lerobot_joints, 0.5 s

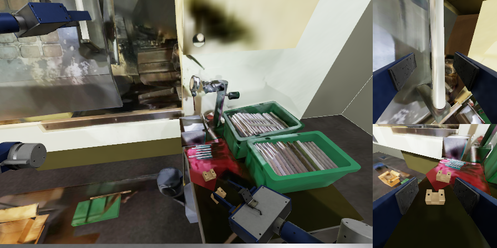R joints -60 48 5 -144 -20 67 62, 370 -126 69, 71 56 -43, 61 -79 0, 62. L joints -151 -79 94 -93 -35 69 -10, 768 363 497, 91 -41 -9, -36 -88 30, 64. Torso joints 403. Base. Head 0 41. Camera 115 -3 588, 75 0 -66, 0 -100 0
{"right_j1.pos": -59.5, "right_j2.pos": 48.5, "right_j3.pos": 4.8, "right_j4.pos": -144.4, "right_j5.pos": -20.4, "right_j6.pos": 66.6, "right_j7.pos": 62.3, "right_grip.pos": 72, "left_j1.pos": -151.0, "left_j2.pos": -78.8, "left_j3.pos": 93.6, "left_j4.pos": -93.3, "left_j5.pos": -35.0, "left_j6.pos": 69.2, "left_j7.pos": -10.5, "left_grip.pos": 74, "t1.pos": 403.1, "forward.pos": 0.0, "left.pos": 0.0, "turn_left.pos": 0.0, "pan.pos": 0.0, "tilt.pos": 41.2}

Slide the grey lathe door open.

{"right_j1.pos": -59.5, "right_j2.pos": 48.5, "right_j3.pos": 4.8, "right_j4.pos": -144.4, "right_j5.pos": -20.4, "right_j6.pos": 66.6, "right_j7.pos": 62.3, "right_grip.pos": 70, "left_j1.pos": -152.9, "left_j2.pos": -76.2, "left_j3.pos": 93.5, "left_j4.pos": -94.0, "left_j5.pos": -37.2, "left_j6.pos": 71.2, "left_j7.pos": -12.0, "left_grip.pos": 84, "t1.pos": 403.1, "forward.pos": 0.0, "left.pos": 0.0, "turn_left.pos": 0.0, "pan.pos": 0.0, "tilt.pos": 41.2}
